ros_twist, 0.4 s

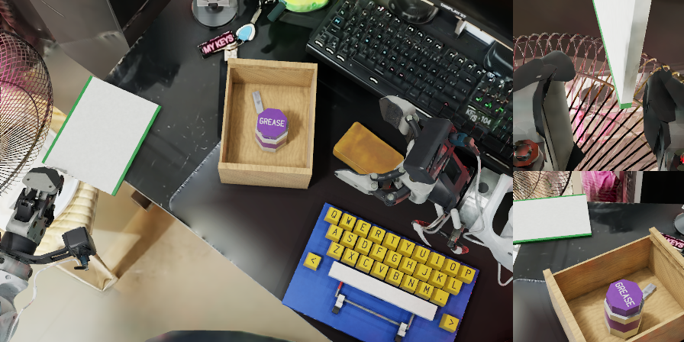R 458 -80 306, 37 92 -10, 93 -38 0, 105. L 390 396 19, 98 -15 -15, -15 -2 -99, 31. Camera 186 4 1079, 25 4 -97, 17 -98 0

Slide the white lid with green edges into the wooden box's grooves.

right_twist: {linear: {x: 0.000, y: 0.000, z: 0.000}, angular: {x: 0.00, y: 0.00, z: 0.00}}
right_gripper: {position: 0.105}
left_twist: {linear: {x: 0.003, y: 0.003, z: -0.016}, angular: {x: 0.06, y: -0.03, z: -0.04}}
left_gripper: {position: 0.030}
